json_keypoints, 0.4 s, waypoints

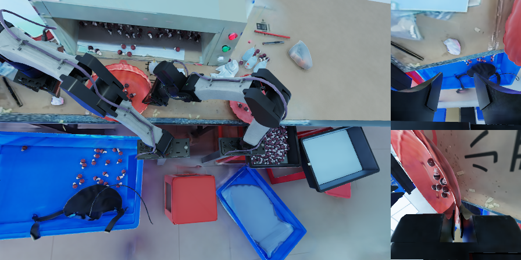R 189 238 62, 22 60 -77, -28 -71 -64, 6. L 195 560 122, 9 -1 -100, -30 -95 -2, 65. Camera -116 205 827, 23 -20 -95, -6 -98 19
{"right": {"points": [162.5, 166.1, 154.2, 192.8, 247.6, 70.5, 185.5, 229.0, 53.8]}, "left": {"points": [184.3, 560.8, 241.4, 182.2, 519.5, 121.1, 208.0, 600.1, 122.8]}}

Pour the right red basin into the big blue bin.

{"right": {"points": [163.3, 166.8, 174.2, 195.7, 250.3, 93.7, 190.5, 236.7, 80.0]}, "left": {"points": [184.4, 560.8, 241.3, 182.2, 519.4, 120.9, 208.2, 600.4, 122.6]}}
